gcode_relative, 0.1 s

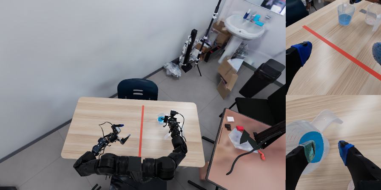R 459 -233 100, 65 7 -75, -9 -98 -17, 34. L 286 112 202, 60 -75 -27, -78 -63 0, 90. Camera -118 -34 1354, 54 3 -84, 6 -100 1

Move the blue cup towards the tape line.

T1 G91 G1 X-0.1 Y0.4 Z-3.0
T2 G91 G1 X0.0 Y0.0 Z0.0 A0.0 B0.0 C0.0 S90.4
